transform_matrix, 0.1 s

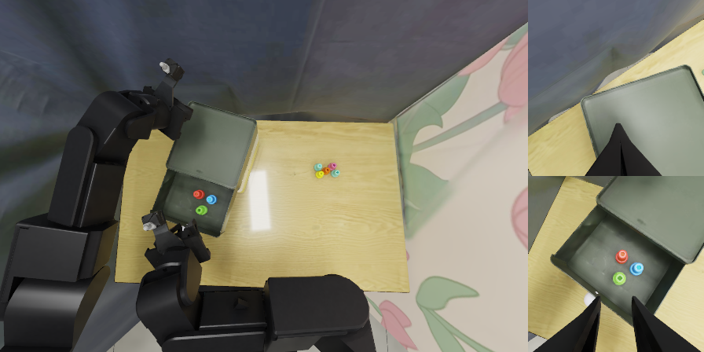R 509 46 278, 54 18 -82, 32 -95 0, 31. L 777 52 287, 44 -32 -84, -59 -81 0, 0. Base. Camera 559 -134 752, 14 1 -99, 0 -100 -1
right matrix: 0.781 0.317 0.537 0.509 0.263 -0.948 0.178 0.046 0.566 0.002 -0.824 0.278; gripper: 0.031
left matrix: 0.676 -0.592 0.438 0.777 -0.498 -0.806 -0.321 0.052 0.543 -0.002 -0.840 0.287; gripper: 0.000
base: 0.000 0.000 0.000

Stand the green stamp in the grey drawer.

right matrix: 0.781 0.316 0.539 0.511 0.261 -0.949 0.178 0.045 0.568 0.002 -0.823 0.280; gripper: 0.033
left matrix: 0.675 -0.592 0.440 0.778 -0.498 -0.806 -0.320 0.053 0.544 -0.003 -0.839 0.288
